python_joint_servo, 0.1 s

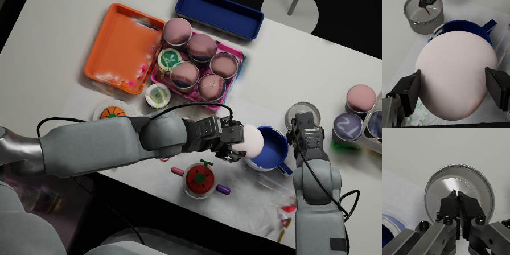R joints -63 77 11 81 -5 -35 -6, 510 -136 67, 62 11 -78, 42 -89 20, 6. L joints 40 -50 38 -95 -29 27 8, 386 -10 124, 32 -56 -77, -88 -47 -2, 63. Camera 141 41 1317, 19 7 -98, 36 -93 0
right.servo_j([-1.092, 1.349, 0.193, 1.410, -0.081, -0.606, -0.108])
right.gripper.move(0.006)
left.servo_j([0.693, -0.875, 0.660, -1.652, -0.512, 0.468, 0.140])
left.gripper.move(0.063)

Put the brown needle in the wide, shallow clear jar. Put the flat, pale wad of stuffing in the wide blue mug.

right.servo_j([-1.081, 1.339, 0.171, 1.387, -0.046, -0.588, -0.084])
right.gripper.move(0.000)
left.servo_j([0.681, -0.904, 0.677, -1.630, -0.495, 0.483, 0.142])
left.gripper.move(0.023)
